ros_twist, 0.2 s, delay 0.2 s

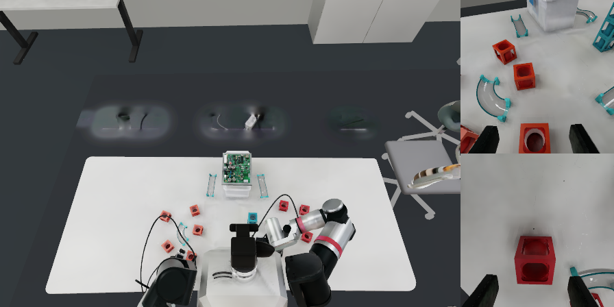R 168 -189 77, -4 -17 -99, 97 -23 0, 66. L 127 248 117, 79 -31 -53, -37 -93 0, 66. Camera -89 17 1425, 51 2 -86, 0 -100 -2

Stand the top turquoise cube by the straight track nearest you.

right_twist: {linear: {x: 0.003, y: 0.000, z: 0.001}, angular: {x: 0.00, y: 0.00, z: 0.00}}
right_gripper: {position: 0.067}
left_twist: {linear: {x: 0.000, y: 0.000, z: 0.000}, angular: {x: 0.00, y: 0.00, z: 0.00}}
left_gripper: {position: 0.067}
